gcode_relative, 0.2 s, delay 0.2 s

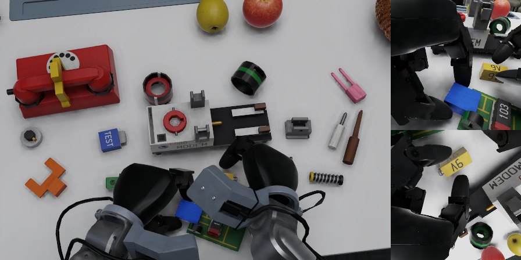R 240 -34 26, 10 50 -86, 98 -17 1, 30, tips 4 65 128, 3 102 123, -41 42 60. L 195 39 15, -12 -40 -91, -82 56 -14, 30, tips 5 -65 119, 1 -109 126, -40 -49 61. Camera 54 30 776, 34 -3 -94, -8 -100 0

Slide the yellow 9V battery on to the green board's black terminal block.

T1 G91 G1 X-0.3 Y0.4 Z-1.1 A0.0 B0.0 C0.0 S36.4
T2 G91 G1 X0.0 Y0.0 Z0.0 A0.0 B0.0 C0.0 S14.3
